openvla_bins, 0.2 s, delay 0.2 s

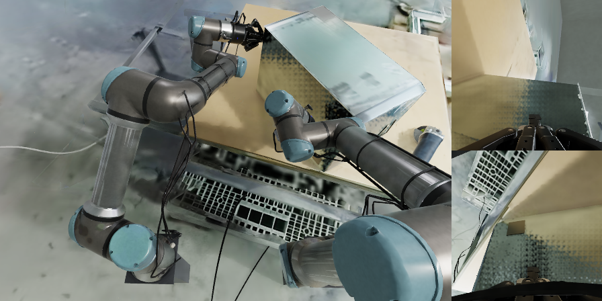R 329 -52 912, 61 25 75, -27 -83 49, 0. L 168 -462 1036, 92 -4 39, 28 -63 -73, 0. Camera 933, 0 -51 -86

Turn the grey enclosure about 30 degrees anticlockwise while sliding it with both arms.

133 128 128 128 126 127 0 129 129 127 128 127 126 0
